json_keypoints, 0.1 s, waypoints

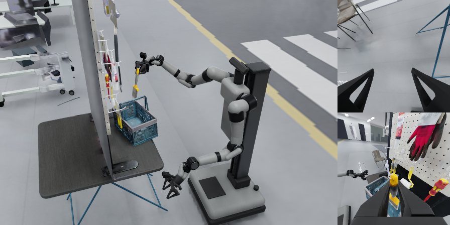R 594 -367 391, 57 82 -9, 82 -56 15, 19. L 591 280 -106, 74 14 -66, -1 -97 -22, 90. Base. Camera 941 1440 1311, -25 -79 -56, -95 30 0
{"right": {"points": [524.9, -464.4, 400.8, 577.7, -355.7, 387.8, 609.6, -377.6, 393.5]}, "left": {"points": [502.3, 263.0, -27.6, 590.6, 226.4, -118.5, 592.1, 333.3, -94.0]}, "base": [0.0, 0.0, 0.000]}

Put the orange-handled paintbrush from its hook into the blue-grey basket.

{"right": {"points": [528.0, -462.0, 354.5, 587.6, -357.8, 345.2, 604.0, -368.9, 348.1]}, "left": {"points": [503.3, 263.0, -27.1, 591.6, 226.7, -118.1, 593.1, 333.2, -93.4]}, "base": [0.0, 0.0, 0.001]}
